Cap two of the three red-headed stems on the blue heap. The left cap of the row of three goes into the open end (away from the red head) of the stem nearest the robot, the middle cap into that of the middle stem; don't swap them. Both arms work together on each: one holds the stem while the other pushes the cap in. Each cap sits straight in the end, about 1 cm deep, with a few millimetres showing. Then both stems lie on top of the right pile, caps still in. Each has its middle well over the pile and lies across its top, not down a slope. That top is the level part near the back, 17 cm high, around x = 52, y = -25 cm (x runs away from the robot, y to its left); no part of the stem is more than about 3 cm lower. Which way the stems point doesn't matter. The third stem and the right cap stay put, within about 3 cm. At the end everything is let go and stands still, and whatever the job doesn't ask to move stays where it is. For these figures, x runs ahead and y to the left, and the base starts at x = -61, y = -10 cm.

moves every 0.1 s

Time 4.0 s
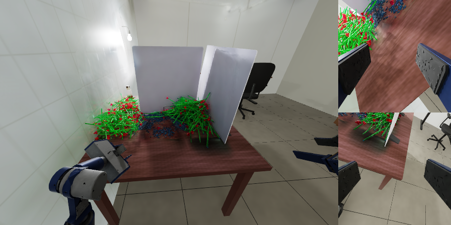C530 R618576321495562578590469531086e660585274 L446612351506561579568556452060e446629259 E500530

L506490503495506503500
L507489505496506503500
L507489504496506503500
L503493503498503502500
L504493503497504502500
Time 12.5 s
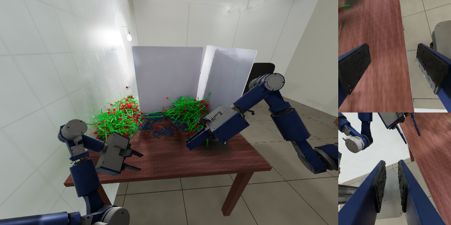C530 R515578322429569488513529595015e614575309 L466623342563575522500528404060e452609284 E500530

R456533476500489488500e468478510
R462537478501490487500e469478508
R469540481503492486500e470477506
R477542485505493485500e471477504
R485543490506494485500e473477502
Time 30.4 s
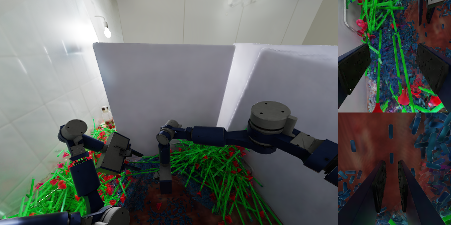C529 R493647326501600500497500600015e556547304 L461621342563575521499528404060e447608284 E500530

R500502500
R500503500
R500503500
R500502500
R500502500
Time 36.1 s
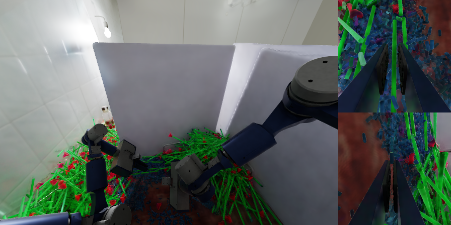C529 R495637331470577556507443582003e563522299 L466639347563577510512503401012e449607282 E500530

L500500500500500499488
L500500500500500499488
L500500500500500500495
L500500500500500500495
L500500500500500500495
L500494500
L500488500
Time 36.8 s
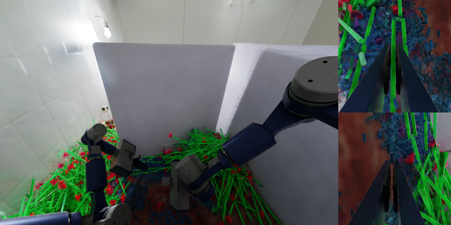C529 R495637331470577556507443582003e563522299 L466638347564576510512503401005e449607283 E500530

L500487500
L501491495499502501495
L502494489497503502495
L502494488496503502495
L502494488496503501495
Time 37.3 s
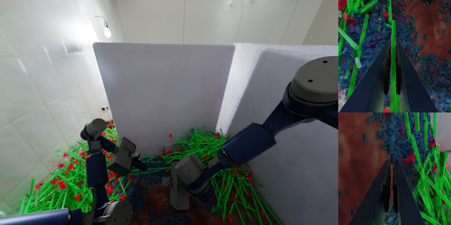C529 R495637331470577556507443582003e563522299 L466633342562578504508499400005e450604285 E500530

L502494488497503501495
L502496490497502502495
L503499491498502501495
L503500491498502501495
L503500491
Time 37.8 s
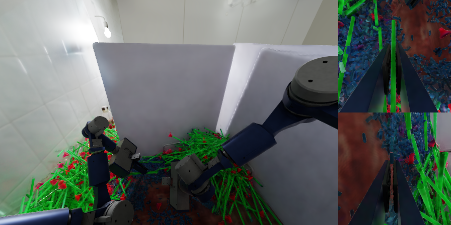C529 R495637331470577556507443582003e563522299 L467632337560580498504495400005e452603285 E500530

L504500492499501501495
L503501493498502501495
L503500494
L503500495499501500495
L502500495
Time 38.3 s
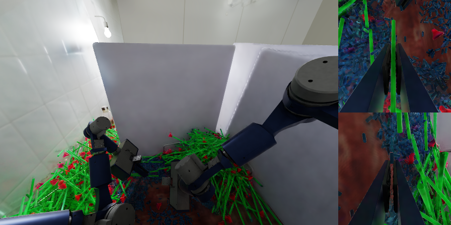C529 R495637331470577556507443582003e563522299 L469632334559580495502492400005e453603283 E500530

L501500495499501501495
L502500495
L502500496499501500495
L502501496
L502500496499500501495
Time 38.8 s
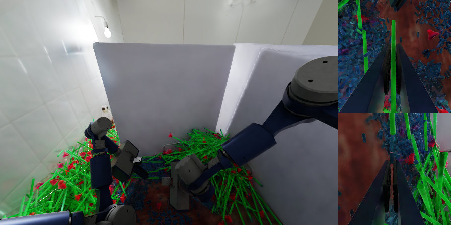C529 R495637331470577556507443582003e563522299 L470632331559581493500491400005e454603282 E500530

L501500496
L502500498
L504500500
L505500500
L505500500
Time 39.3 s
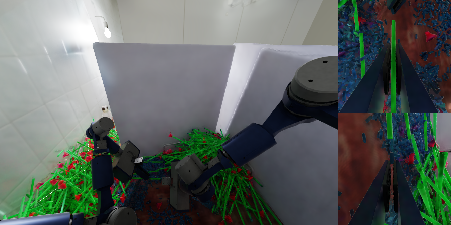C529 R495637331470577556507443582003e563522299 L471632330558581492500490400005e455603281 E500530

L504500500
hold
hold
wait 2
L500501501
L501502501
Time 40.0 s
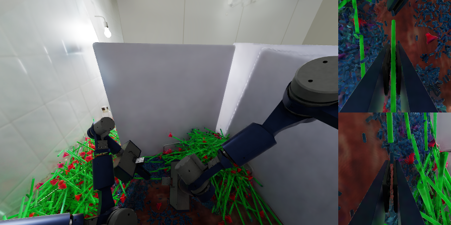C529 R495637331470577556507443582003e563522299 L472632330558581492500490400005e456602281 E500530

L502501501
L504500500
L504500500
L503501500
hold
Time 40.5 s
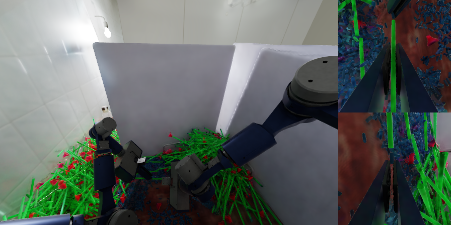C529 R495637331470577556507443582003e563522299 L474633330558581492500490400005e456602280 E500530

hold
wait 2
L501500501
hold
L502500500
L504500500
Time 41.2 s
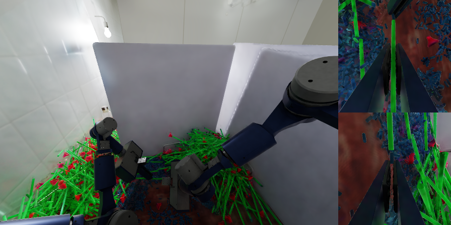C529 R495637331470577556507443582003e563522299 L474633331558581492500490400005e457602280 E500530

L504500500
L504500500
L503500500
L503499500
L504498499
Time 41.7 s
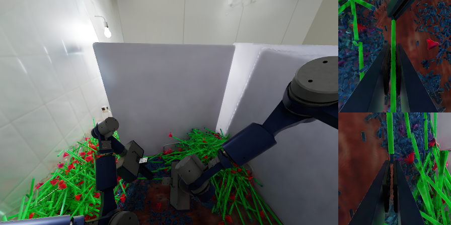C529 R495637331471577556507443582003e563522299 L476632331558581492501490401005e458602279 E500530

L502499499
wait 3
R499500500
R498500500
R498500499
R498498498500504494498
R498496498500508489498
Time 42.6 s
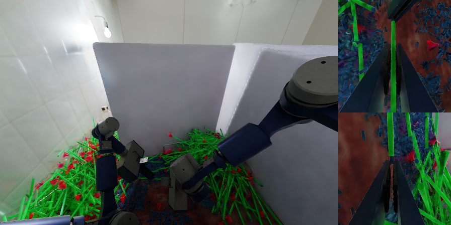C529 R495637331475579557506443582003e560522298 L476632330558581493501490401005e458602279 E500530

R497497497499509488498
R498498497499509488498
R498499498500505493498
R498500498
hold
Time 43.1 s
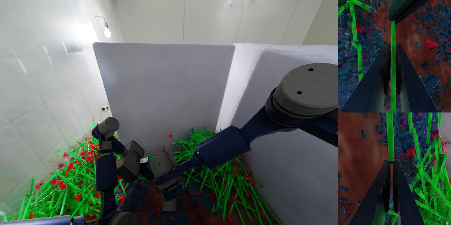C529 R494636330494582557506443582003e550524294 L476632330558581492501490401005e458602279 E500530

hold
hold
hold
R500500500500500500515
R500500500500500500515
R500500500500500500505
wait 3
R503497498
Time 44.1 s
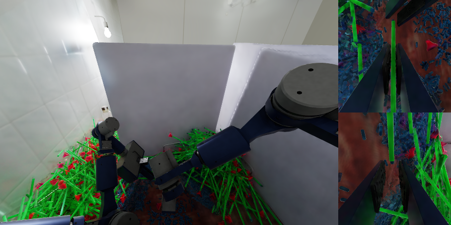C529 R494636330494582557506443582017e551523294 L476632330558581492501490401005e458602279 E500530

R507493495
R508492493499497503500
R507493492498495505500
R507492493498494506500
R507493494498495505500
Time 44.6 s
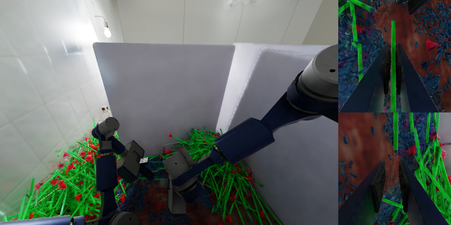C529 R498632326484582554504445584017e559518295 L476632330558581492501490401005e458602279 E500530

R507493494498495505500
R507493491498494506500
R508492492498494506500
R506493493498495505500
R503496497499498502500
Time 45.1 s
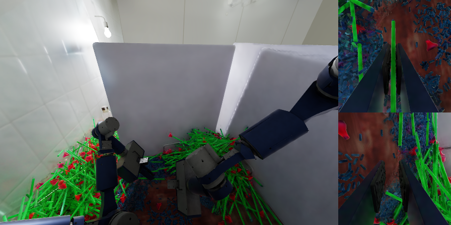C529 R501629321471582549501449586017e571513296 L476632330558581492501490401005e458601279 E500530

hold
hold
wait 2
L500494503502500498495
L500488505504500496495
L500487505505500496495
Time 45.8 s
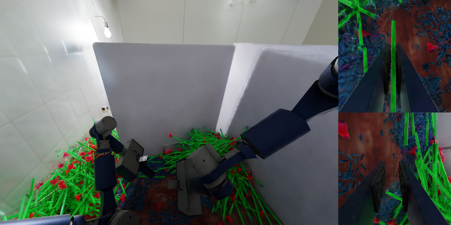C529 R501629321471582549501449586017e571513296 L477630331560580494500493400005e458601280 E500530

L500492503503500498495
L500491504503500498495
L500488505505500496495
L501487506505500496495
L501487506505500496495
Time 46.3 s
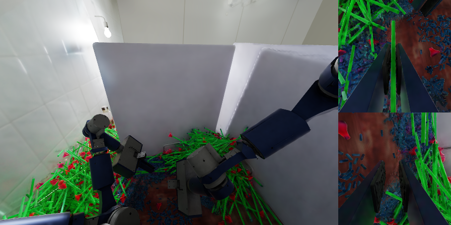C529 R501629321471582549501449586017e571513296 L477624334565576500500500400005e458600281 E500530

L501487506505500496495
L501490505504499497495
L502490505504499497495
L503489506504500496495e497501502
L503488507504500496495e496502503
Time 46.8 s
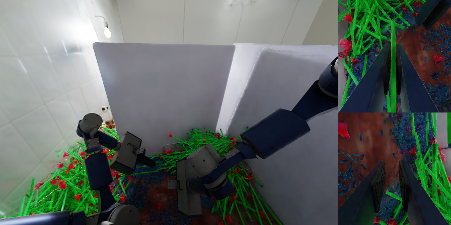C529 R501629321471582549501449586017e571513296 L479617337571570507501509400005e458599282 E500530

L503488507504500497495
L504488507505500497495
L504488507505499497495
L502493505503499498495
L502492505503500497495
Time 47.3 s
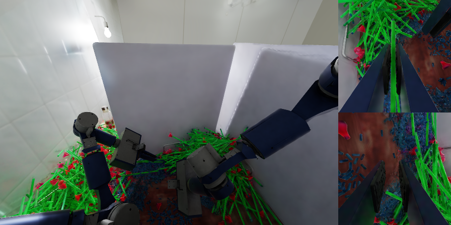C529 R501629321471582549501449586017e571513296 L480612340575565513503516401005e458598282 E500530

L503489507504500496495
L504489507504500497495
L504489507504500497495
L504488507504500497495
L504488507504500497495e497503502
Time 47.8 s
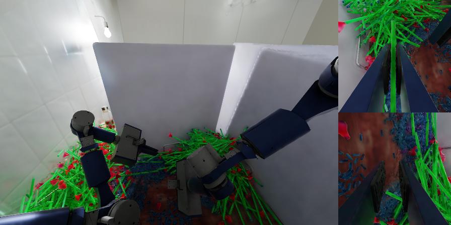C529 R501629321471582549501449586017e571513296 L482605344579559517504523403005e458597283 E500530

L503491506504500497495e496504501
L502492506504500497495
L503489506504499497495
L504488507504499497495
L503493505503500498495
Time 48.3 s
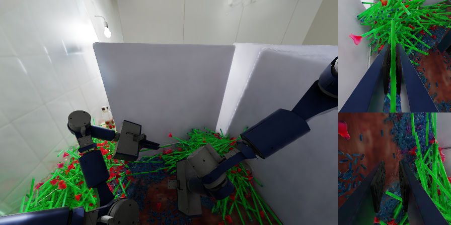C529 R501629321471582549501449586017e571513296 L484600348582553522507529405005e458597284 E500530

L501498501
hold
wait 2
L503499502e499499501
L511495508e500498503
L521489516502502501495e500495505
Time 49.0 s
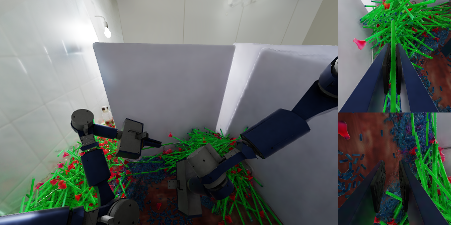C529 R501629321471582549501449586017e571513296 L487598350582553522506531405005e458596284 E500530

L532485521503503501495e499493507
L542483524503502502495e500492507
L551482525504502503495e500490508
L559482523505502503495e501489508
L564485519505502504495e501487509
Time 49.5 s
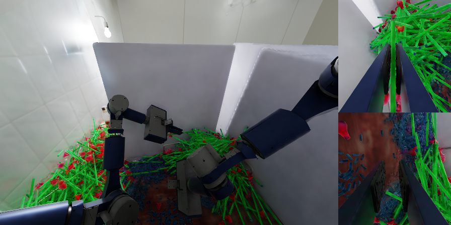C529 R501629321471582549501449586017e571513296 L515589362581555523501538407005e458591289 E500530

L566490516506502505495e500486510
L566495512506501505495e501485509
L563501509506501506495e501485508
L557508507507501506495e501485508
L550513506507499506495e501487506
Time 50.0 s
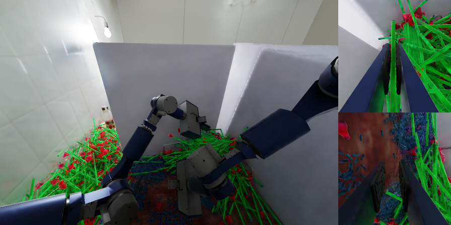C529 R501629321471582549501449586017e571513296 L550590366575559528495548412005e459583293 E500530

L541516505507499505495e501487505
L532518506507499505495e501489504
L525518507506499505495e501489504
L517514506506499503495e501491503
L510510505504499502495e501496501
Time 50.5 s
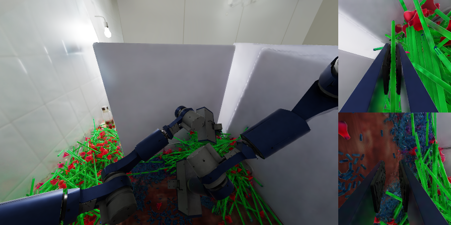C529 R501629321471582549501449586017e571513296 L565599368570561537492558419005e460577295 E500530

L505508503e501495501
L502502501e500498501
hold
hold
hold
hold
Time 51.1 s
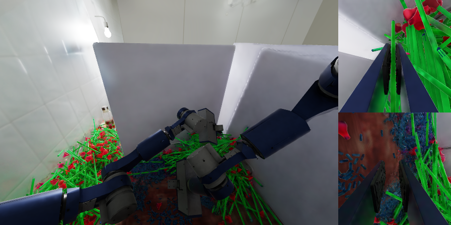C529 R501629321471582549501449586017e571513296 L565600369570561537492558419005e460576295 E500530

L500500500501500500514
L500500500501500500509
hold
hold
hold
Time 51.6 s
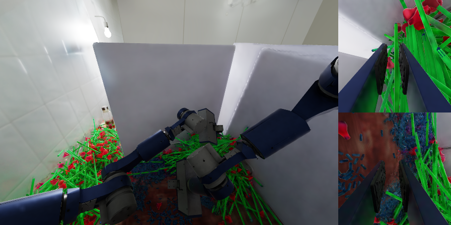C529 R501629321471582549501449586017e571513296 L565600369570561538492559419014e460577295 E500530

hold
hold
L497495498
L495490496
L494490496
L493490496
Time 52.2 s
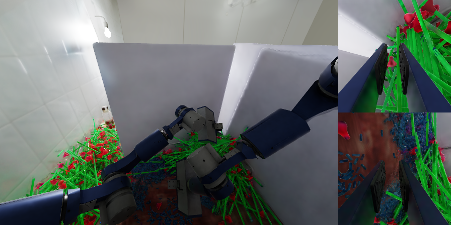C529 R501629321471582549501449586017e571513296 L563596367570561538492559419014e459578295 E500530

L494491496
L493492495499499500500
L492492493
L492493492499500499500
L491493493498500499500
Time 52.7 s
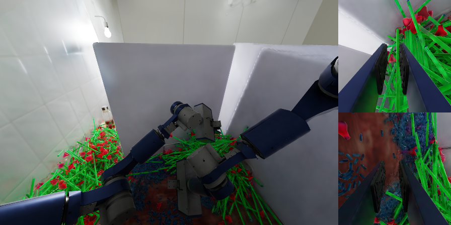C529 R501629321471582549501449586017e571513296 L559591364570561537493558419014e458581295 E500530

L491493493
L492493492499499499500
L492493492
L492494493499499500500
L492494493498499499500
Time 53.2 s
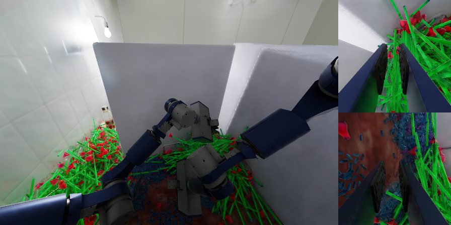C529 R501629321471582549501449586017e571513296 L554587360570561537495555417014e457584295 E500530

L492493492e495504502
L491493492e495503503
L491493492499499500500
L492493492498499499500
L492493492
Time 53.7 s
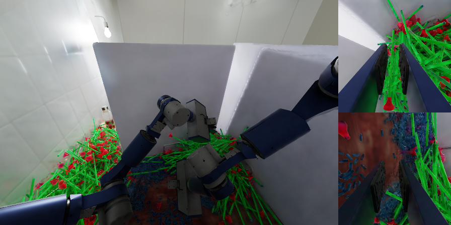C529 R501629321471582549501449586017e571513296 L550583356570561536497554416014e456586295 E500530

L492493492499500499500
L492493493498499499500
L492494492
L492493492
L491493492499499499500
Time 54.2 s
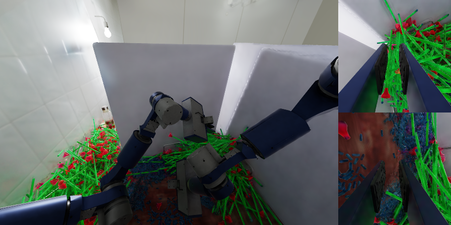C529 R501629321471582549501449586017e571513296 L545580352571561536498552415014e456587295 E500530

L491493492
L495497496
hold
hold
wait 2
L494500502e500500500
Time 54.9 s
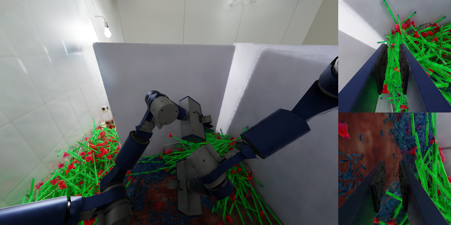C529 R501629321471582549501449586017e571513296 L543578350571561536499551414014e456588294 E500530

L478500508501499502500e498503500
L455503514502498504500e495507500
L435507517502497505500e493513498
L419514517502496506500e491515497
L408521511501496507500e490518496
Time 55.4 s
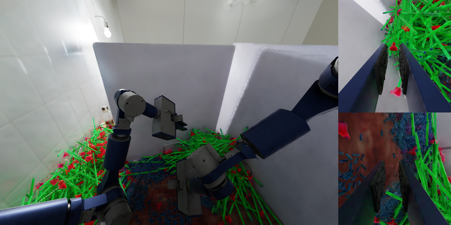C529 R501629321471582549501449586017e571513296 L516581358565565541498555416014e453593294 E500530

L403528503499495507500e489518496
L406533492498494507500e490518495
L416535483497495506500e491516494
L431532479496496505500e492513495
L449525480496497503500e494509497
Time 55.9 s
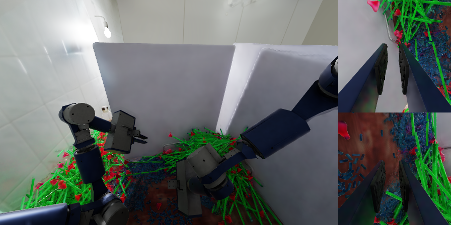C529 R501629321471582549501449586017e571513296 L466599355552574543499551414014e447601291 E500530

L471514486497498502500e496505498
L490505495e498502499
hold
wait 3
R497504501496500498500
R493508503493501495500
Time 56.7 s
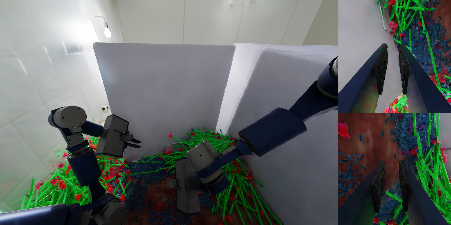C529 R500630322473584546499452587017e571514297 L460601352550575543500550413014e446602291 E500530

R492510503492502495500
R491511501491501495500
R492510502491501495500
R492510502491502495500
R492510502491502494500
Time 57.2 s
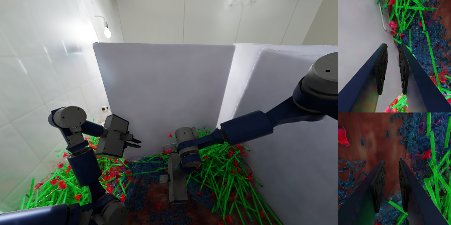C529 R496635324483593532497467594017e569523301 L460601352550575543500550413014e446602291 E500530

R492510501491501495500
R495507500494501497500
R496506501495501497500
R494506501494501496500
R494506501494501497500
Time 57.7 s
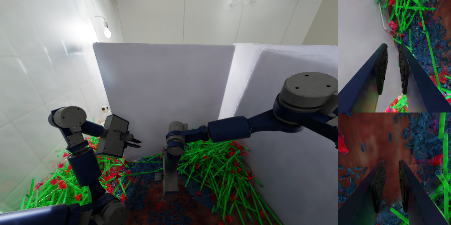C529 R492639325490597521497479598017e564532303 L460601352550575543500550413014e446602291 E500530

R494506501495500497500
R496506500496501497500
R496505500496501498500
R496504501496500498500
R496504500496500497500
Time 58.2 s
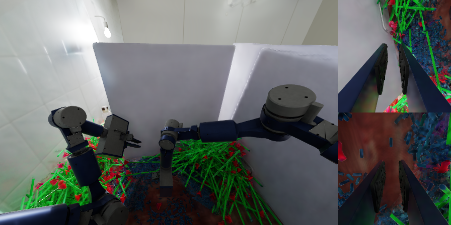C529 R490641326494599514497486599017e560537304 L460601352550575543500550413014e446602291 E500530

R497504500497500498500
R497504500497501498500
R497503500497501498500
R497502499
R498502500498500499500
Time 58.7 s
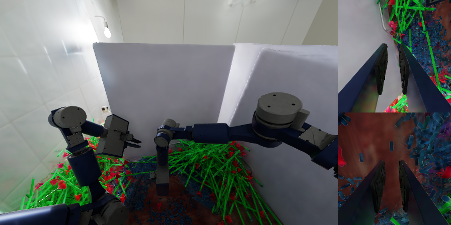C529 R489643326497600508497491600017e556541303 L460601352550575543500550413014e446602291 E500530

R498502501
R498502500498500499500
hold
R499502500499500499500
R499502500498500499500
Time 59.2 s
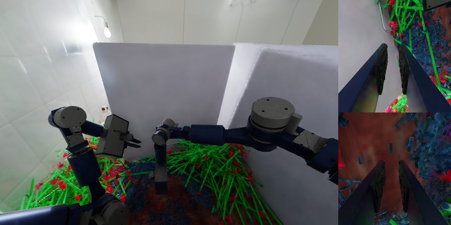C529 R488644326499600505497495600017e553544302 L460601352550575543500550413014e446602291 E500530

R498502500
R498502500499500499500
R499502500498500499500
R499502500498501499500
R498501500
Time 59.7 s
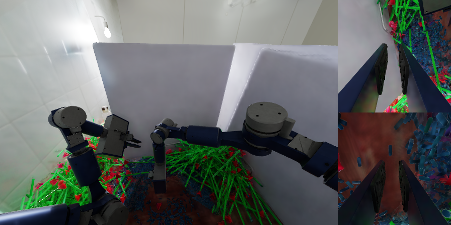C529 R487644326501600502498498600017e551547301 L460601352550575543500550413014e446602291 E500530

R498501500499500499500
R499502500498500499500
hold
hold
hold
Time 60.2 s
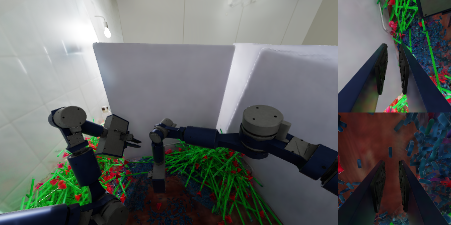C529 R487645326502600500498500600017e549548300 L460601352550575543500550413014e446602291 E500530

hold
R499501500
R498501500
R499502499500499499500
R499502499
R498502499
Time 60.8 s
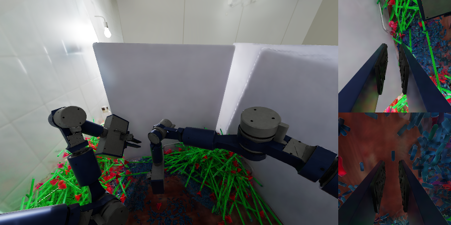C529 R486646326502600499497501600017e547549300 L460601352550575543500550413014e446602291 E500530

R498502500
R499502500
R499502499
R498502499
hold
